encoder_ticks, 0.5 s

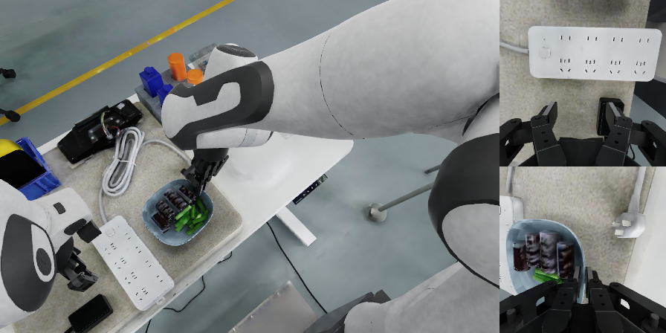R joints -1 5 9 -135 34 133 -73, 477 -110 119, -9 41 -91, 18 -89 -42, 7. L joints -7 -7 -3 -143 -1 136 29, 448 170 154, 0 -1 -100, -99 -12 0, 59. Camera 143 0 781, 40 -30 -86, -59 -80 1
2036,2110,2154,512,2430,3565,1214,7,1970,1967,2016,417,2038,3598,2374,59

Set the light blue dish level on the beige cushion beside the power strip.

2042,2154,2164,515,2458,3610,1201,0,1970,1967,2016,417,2038,3598,2374,59
